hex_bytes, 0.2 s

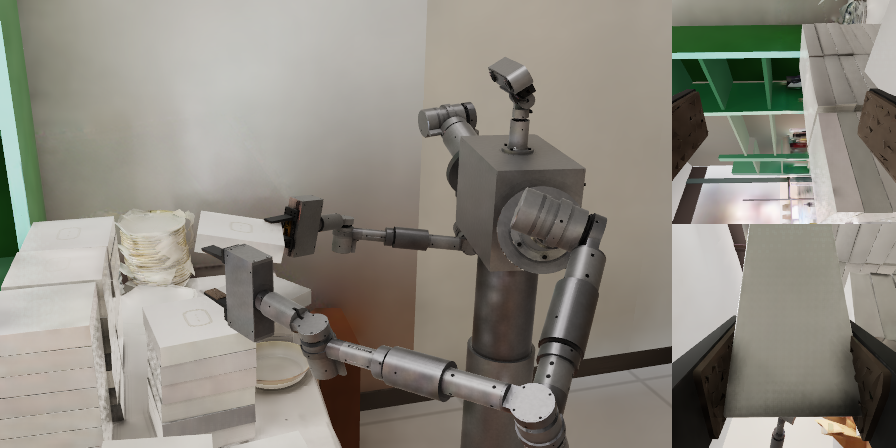R -161 648 1731, -62 -18 -76, -18 98 -9, 41. L -229 566 1295, -66 0 75, -1 100 -1, 78. Base. Camera 990, 0 34 94, 100 0 0

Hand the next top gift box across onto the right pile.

813809781801844801FFF80080080080080080000A8008007FC
